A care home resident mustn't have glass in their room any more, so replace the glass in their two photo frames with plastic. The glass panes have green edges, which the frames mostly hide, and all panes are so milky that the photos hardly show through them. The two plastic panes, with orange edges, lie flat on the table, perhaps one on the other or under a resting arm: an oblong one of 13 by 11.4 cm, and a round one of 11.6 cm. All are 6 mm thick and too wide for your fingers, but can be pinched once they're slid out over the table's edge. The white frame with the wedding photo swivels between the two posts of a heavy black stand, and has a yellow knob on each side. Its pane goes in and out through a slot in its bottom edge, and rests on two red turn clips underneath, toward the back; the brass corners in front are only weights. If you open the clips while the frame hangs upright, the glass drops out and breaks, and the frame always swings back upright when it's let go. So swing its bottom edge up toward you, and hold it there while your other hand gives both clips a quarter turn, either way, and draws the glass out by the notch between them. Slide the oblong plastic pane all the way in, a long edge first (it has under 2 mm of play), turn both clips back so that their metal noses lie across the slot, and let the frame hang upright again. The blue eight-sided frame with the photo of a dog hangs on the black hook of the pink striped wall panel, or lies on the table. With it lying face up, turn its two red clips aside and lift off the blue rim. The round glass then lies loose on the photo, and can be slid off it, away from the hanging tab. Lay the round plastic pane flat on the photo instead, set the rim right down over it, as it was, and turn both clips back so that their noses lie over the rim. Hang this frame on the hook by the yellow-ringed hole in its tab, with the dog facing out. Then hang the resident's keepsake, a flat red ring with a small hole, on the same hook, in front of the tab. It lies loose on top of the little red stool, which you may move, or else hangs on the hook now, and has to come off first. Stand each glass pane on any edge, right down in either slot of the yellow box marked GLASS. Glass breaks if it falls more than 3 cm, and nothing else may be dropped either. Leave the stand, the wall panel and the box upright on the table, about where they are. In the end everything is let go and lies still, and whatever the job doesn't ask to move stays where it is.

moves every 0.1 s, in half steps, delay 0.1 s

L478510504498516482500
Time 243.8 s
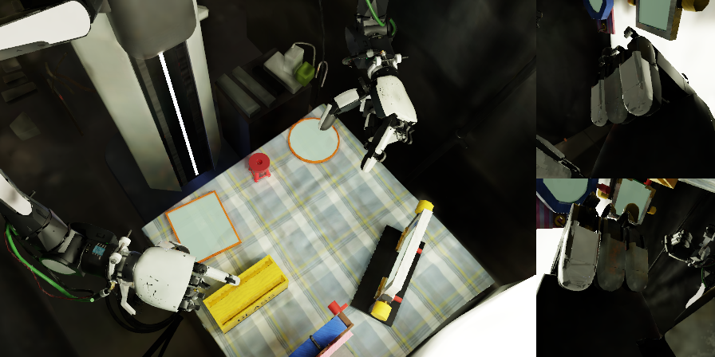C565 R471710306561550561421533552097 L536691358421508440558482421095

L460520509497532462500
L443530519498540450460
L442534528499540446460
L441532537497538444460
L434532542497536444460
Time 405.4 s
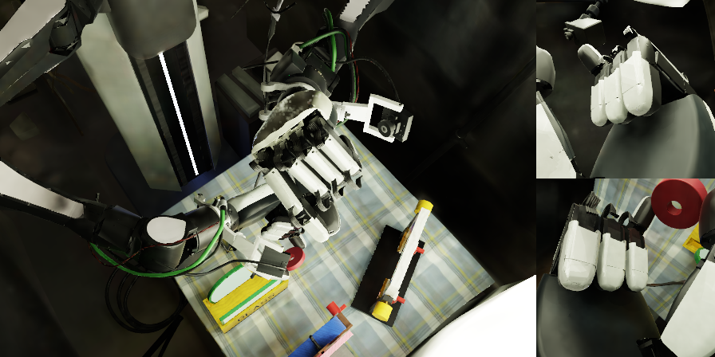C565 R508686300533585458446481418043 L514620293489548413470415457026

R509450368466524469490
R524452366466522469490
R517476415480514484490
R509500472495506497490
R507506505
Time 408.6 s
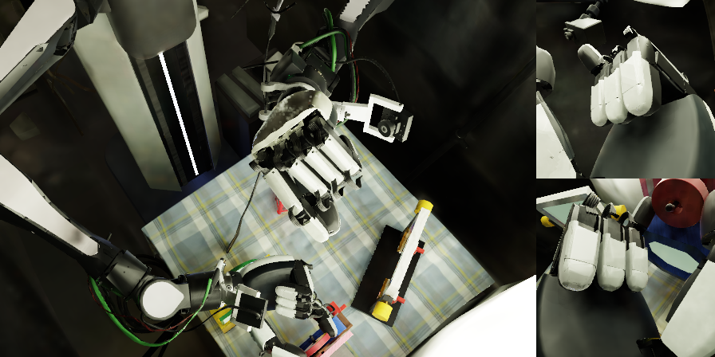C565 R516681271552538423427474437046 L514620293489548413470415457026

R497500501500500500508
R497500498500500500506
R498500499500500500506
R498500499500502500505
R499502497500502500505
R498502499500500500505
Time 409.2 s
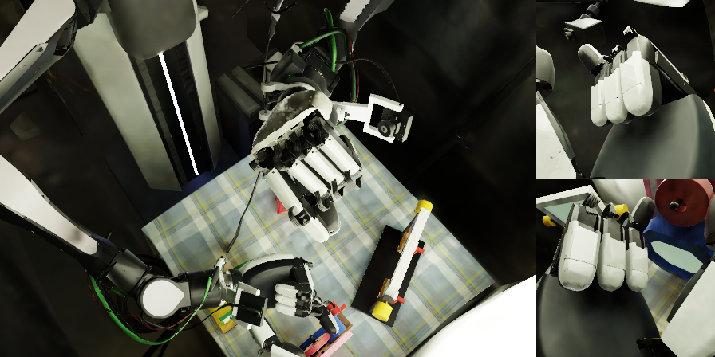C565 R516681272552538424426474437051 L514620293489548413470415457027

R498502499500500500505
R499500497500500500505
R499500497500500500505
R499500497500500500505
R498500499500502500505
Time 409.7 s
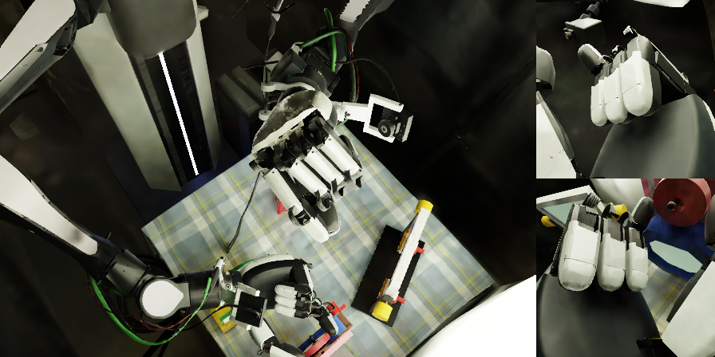C565 R516681271552538423426474438051 L514620293489548413470415457027

R498500499500500500505
R486500517500500500505
R475502533500500500505
R465500544
R461498543
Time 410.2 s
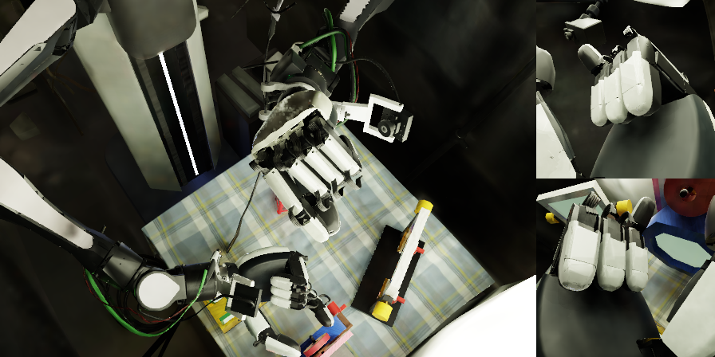C565 R514681276552538424427475437051 L514620293489548413470415457027

R457484541
R453474540
R467478523
R482488505
R492496494
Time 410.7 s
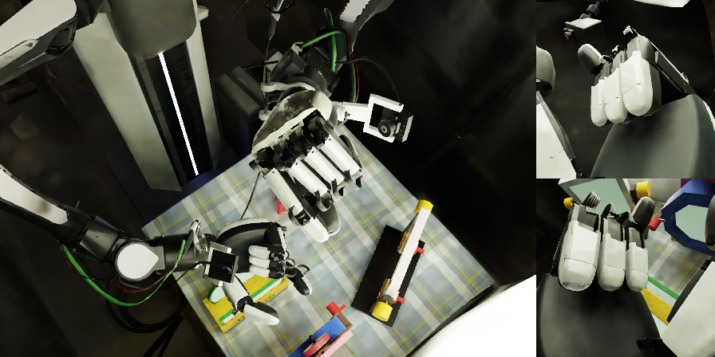C565 R506679285552539424427474437051 L514620293489548413470415457027

R497498498
hold
hold
hold
hold
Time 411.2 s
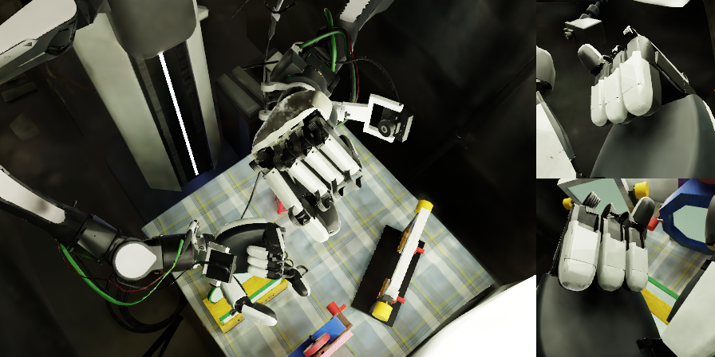C565 R506678285552539424427474437052 L514620293489548413470415457027

hold
hold
hold
hold
hold
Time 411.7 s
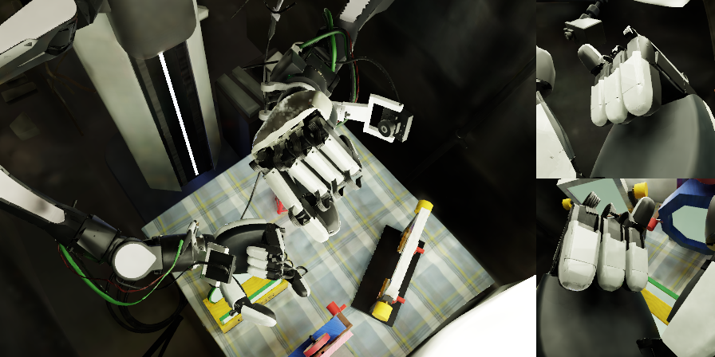C565 R506678285552539424427474437052 L514620293489548413470415457027

hold
hold
hold
hold
hold
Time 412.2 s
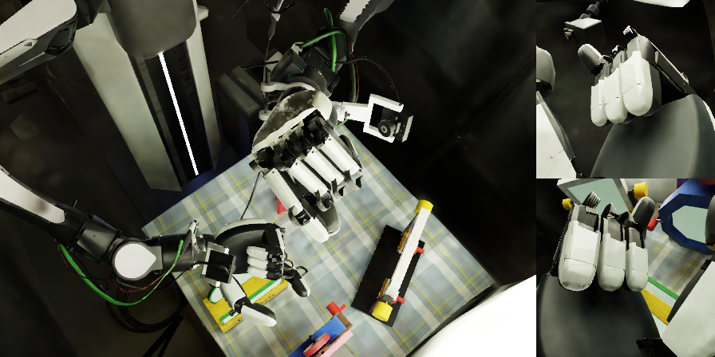C565 R506678285552539424427474437052 L514620293489548413470415457027

done
